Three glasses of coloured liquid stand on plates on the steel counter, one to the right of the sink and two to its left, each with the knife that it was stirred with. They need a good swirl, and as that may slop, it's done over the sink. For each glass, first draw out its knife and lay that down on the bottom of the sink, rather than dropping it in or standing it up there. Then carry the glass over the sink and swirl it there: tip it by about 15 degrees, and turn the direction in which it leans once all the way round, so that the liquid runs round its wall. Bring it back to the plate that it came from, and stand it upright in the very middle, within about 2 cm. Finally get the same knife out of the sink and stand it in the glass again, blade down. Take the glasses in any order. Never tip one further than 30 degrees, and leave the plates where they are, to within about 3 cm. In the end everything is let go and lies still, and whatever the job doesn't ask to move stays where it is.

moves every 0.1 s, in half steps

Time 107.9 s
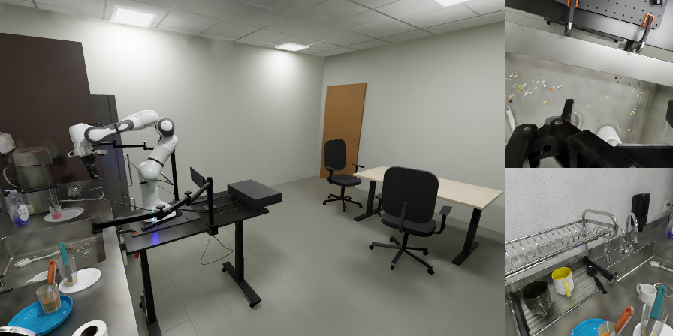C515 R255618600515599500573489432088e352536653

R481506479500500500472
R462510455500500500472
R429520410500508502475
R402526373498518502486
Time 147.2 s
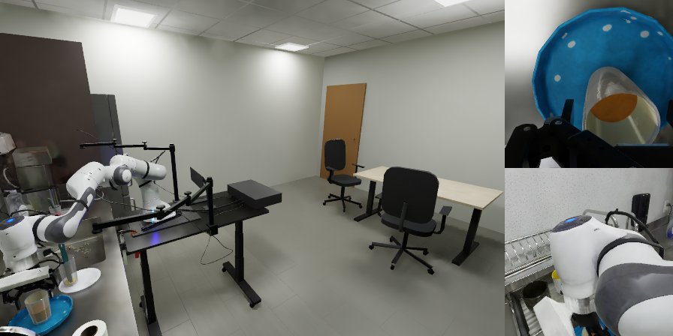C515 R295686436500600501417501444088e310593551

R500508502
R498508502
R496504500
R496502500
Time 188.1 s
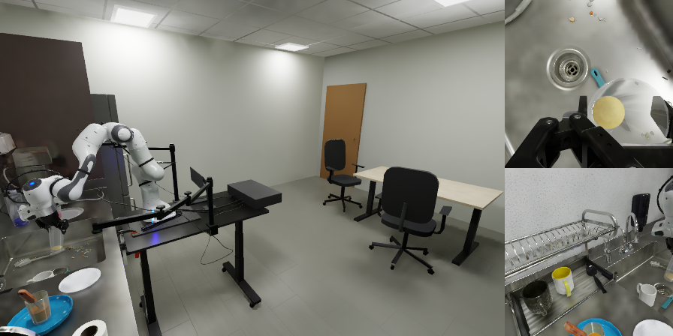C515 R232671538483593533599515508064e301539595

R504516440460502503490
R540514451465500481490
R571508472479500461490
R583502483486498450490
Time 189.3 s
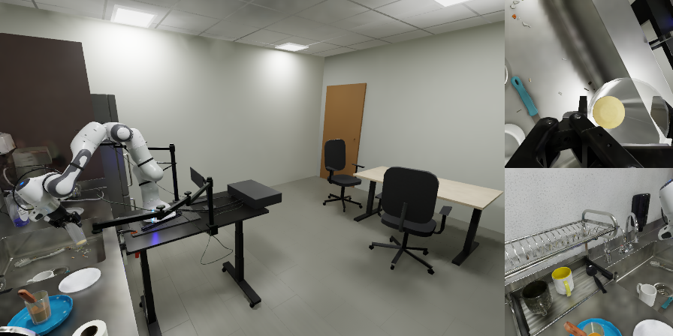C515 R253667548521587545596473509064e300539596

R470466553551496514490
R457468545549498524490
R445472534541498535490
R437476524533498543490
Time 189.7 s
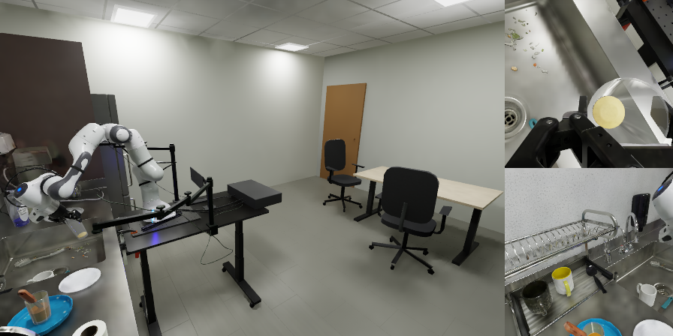C515 R246663556508578563598484508064e299541593

R430484510520500547490
R428490500510500552490
R427502482496500550490
R431512470484498549490
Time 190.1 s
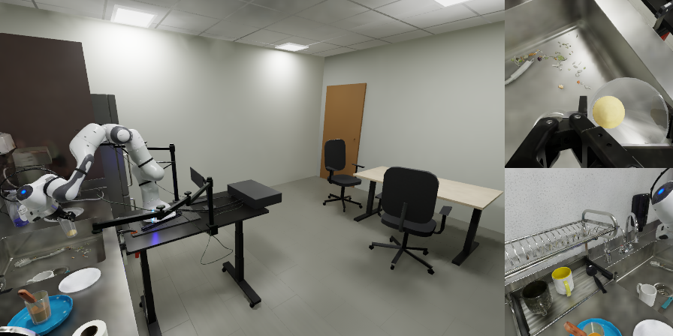C515 R235661555487575565599508511064e300541592

R445524458471498541490
R454528451463498535490
R472528441457498523490
R484528436452498516490
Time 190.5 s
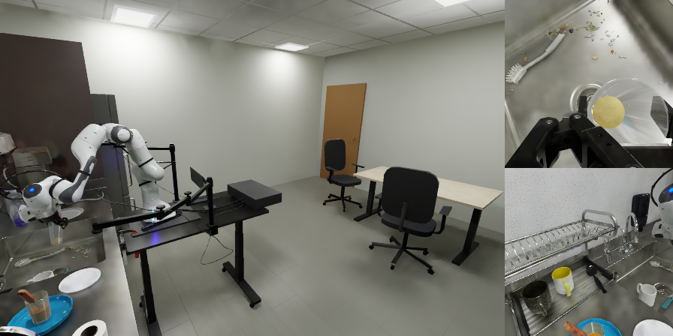C515 R228666547473581552596525511064e301540593

R504528434450500502490
R516528433450500492490
R538526441455500477490
R556524444459498467490
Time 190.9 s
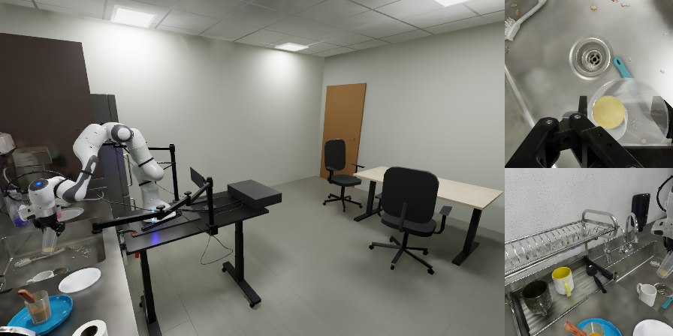C515 R228671536473592529596526507064e301539595

R590512453479498457490
R617502458494498452490
R635484454515500459490
R642470447529500469490
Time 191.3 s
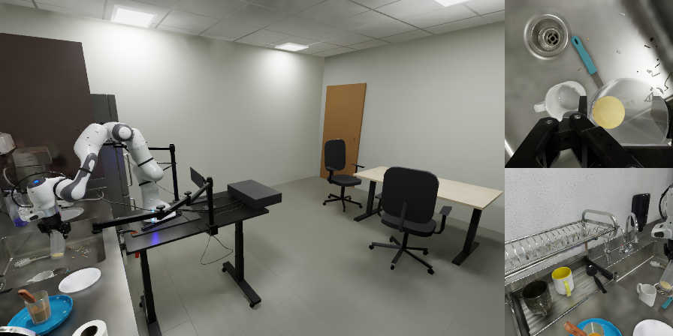C515 R245673530493597524600505508064e301539595

R636462429533502481490
R627464416534504491490
R621480402530508497490
R615492394524508501490
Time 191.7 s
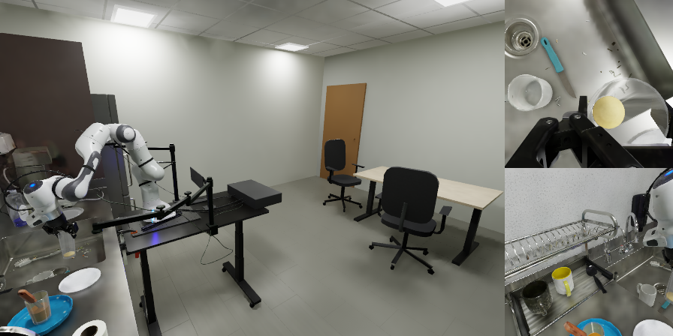C515 R265667519495593538599501511064e305541589

R614508384518508499490
R618516378512510498490
R618530380510510498490
R620538386508510496490
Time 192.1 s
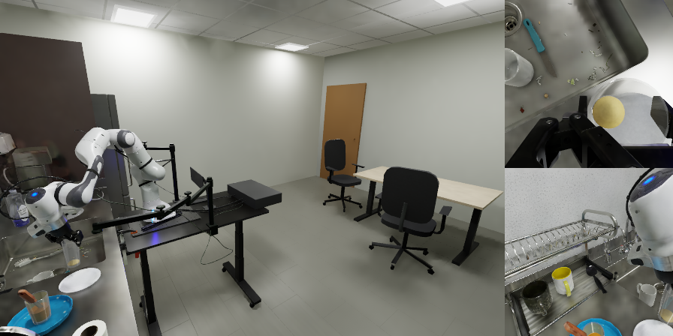C515 R282668502492591541599503512064e308548579

R593548413508510494490
R568554440508510494490
R537540467508512494490
R517524483506512494490
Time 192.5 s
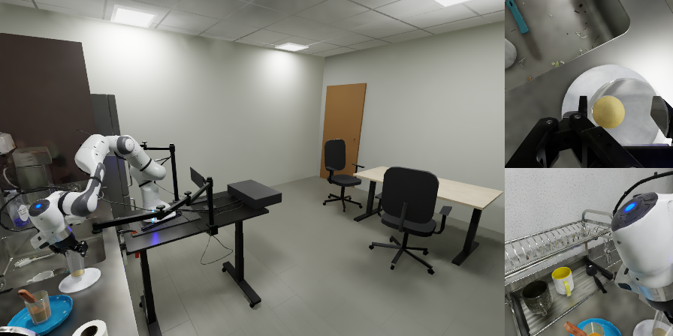C515 R292675494492591541599503512064e309555571

R512508492506510494490
R510498494506510494490
R512496498506510494490
R512498498506510494490
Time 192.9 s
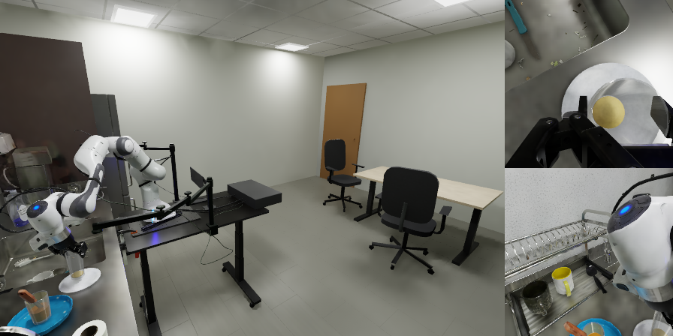C515 R292675493494590542599502510064e309557570

R510502498504508494490
R508506498502506496490
R506506500
R504502500
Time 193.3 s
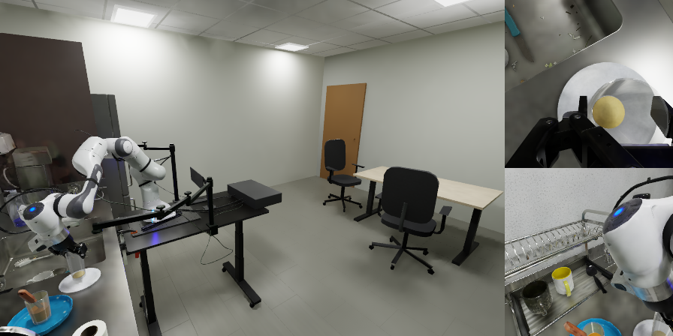C515 R293676493497590544600500507064e308558569

hold
hold
hold
hold
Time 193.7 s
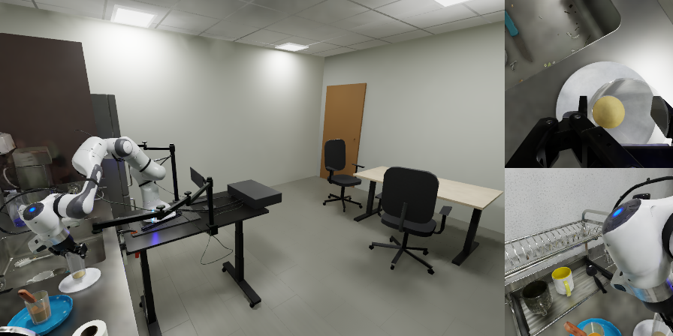C515 R293675492497590543600500507064e308558568

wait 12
R500500504
R500502504
R498510496
R496516488
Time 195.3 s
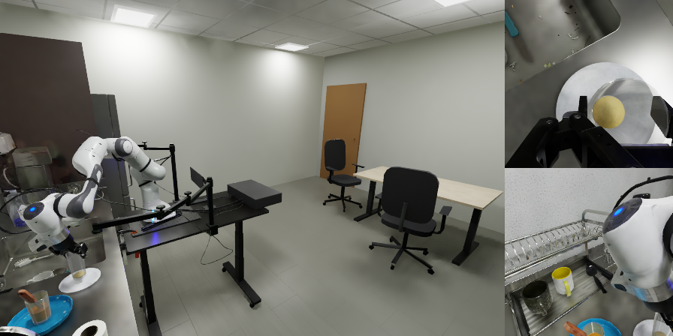C515 R293675493497590544600500507064e308558569

R496524486
R496532486
R496532486
R495528484
R493522482498498502524
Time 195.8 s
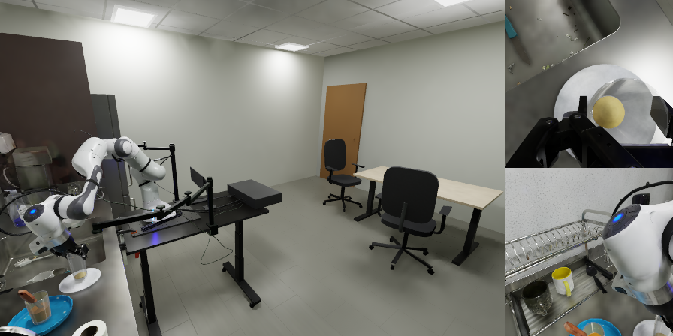C515 R293677493497589545600499507064e307559568

R493518480498498502524
R493516478498498502524
R493516480498498502517
R493516484498498502507
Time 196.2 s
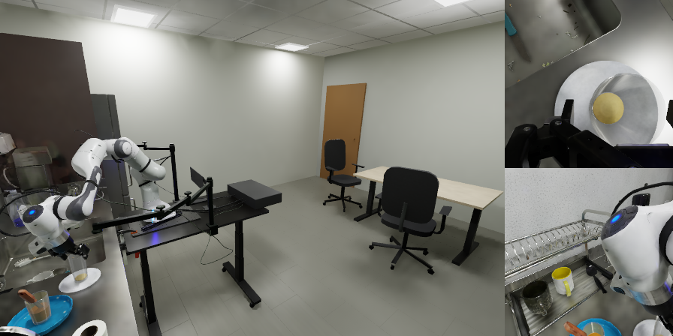C515 R293678492498590544600499507088e307560567

R496514490
R498508494
hold
hold
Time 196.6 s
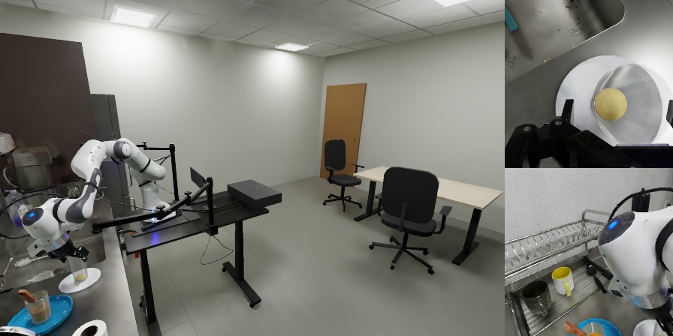C515 R293680491497590544600500507088e307561566

R498496502
R498496502
R498496504
R500466504
R500434504
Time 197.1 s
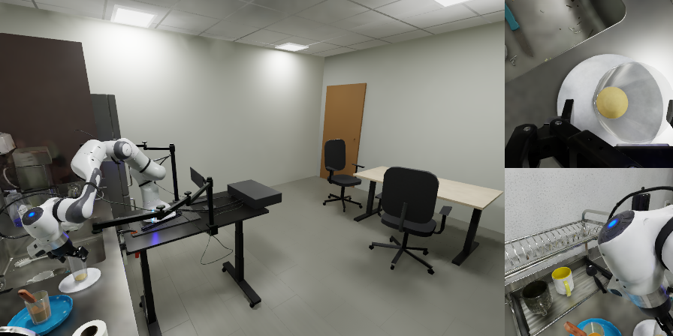C515 R292679490496590543600501507088e307561567

R496394508
R495362516
R465382537
R440414558
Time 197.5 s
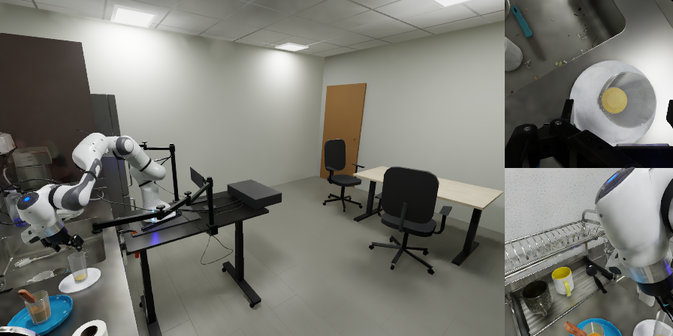C515 R290665489494590542600503507088e308556570

R399480589498496494500
R370532614494494492500
R360574629478486493468
R366592635466480491468
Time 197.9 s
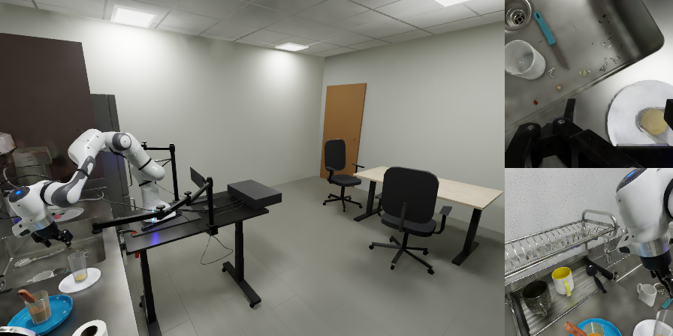C515 R271665499495592538600501509085e303551577

R383598638456474489471
R399594639450472490481
R410592637443470486492
R420590633439468484500
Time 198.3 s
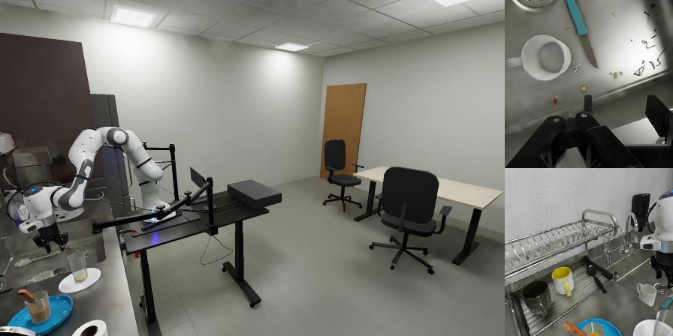C515 R249683515497599514598500522056e296545589

R428588624441470480500
R457560591457478485500
R459562577459478485500
R479542541468484491500
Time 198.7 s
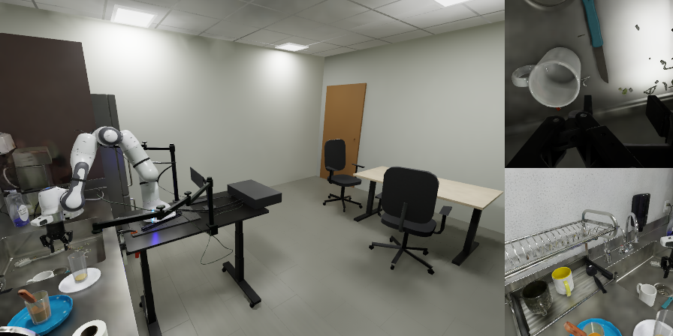C515 R236695532505599490594499534056e284545599

R469562545461482485500
R477550535470486489500
R458572553461482483500
R444596568455480479500
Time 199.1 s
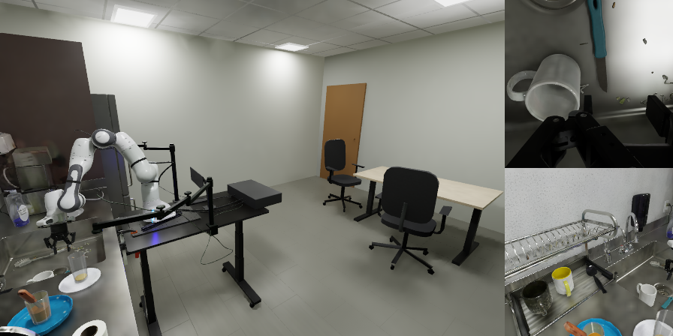C515 R231705543514596474589499545056e268554612

R427616578449478476500
R426632576449482474500
R436638562453484474500
R462616515463488481500
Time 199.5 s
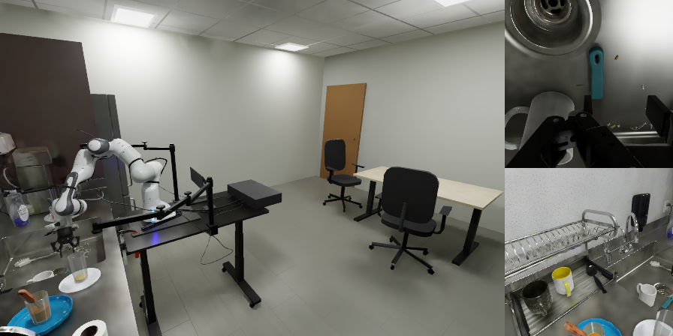C515 R221725560528587459585498553056e251573633

R485592474472490487500
R499550456482492493500
R503518456488494496500
R499494468492494498500
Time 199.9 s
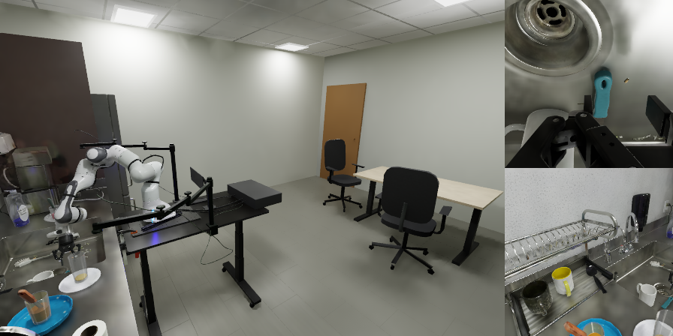C515 R221736558532582452584499555056e246587638

R495484478494496498500
R496482486
R500484490
R502486492
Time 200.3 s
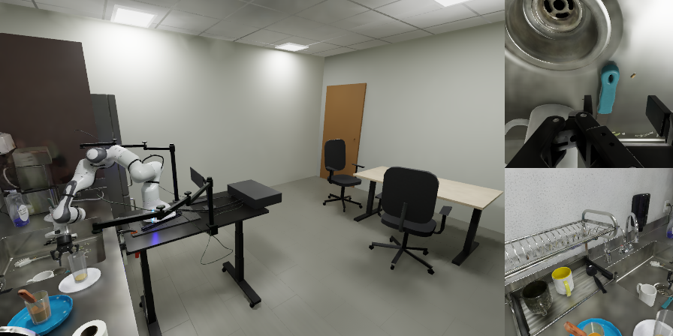C515 R220735556533581452583499556056e246588638

R502490496
R502492500
R502496502
R502498504
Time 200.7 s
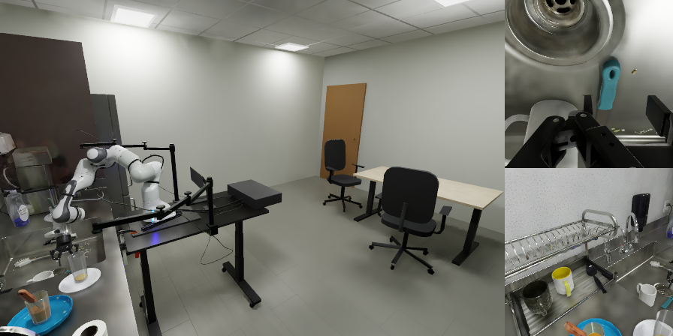C515 R220734556534580451583500556056e246588638

hold
hold
hold
hold
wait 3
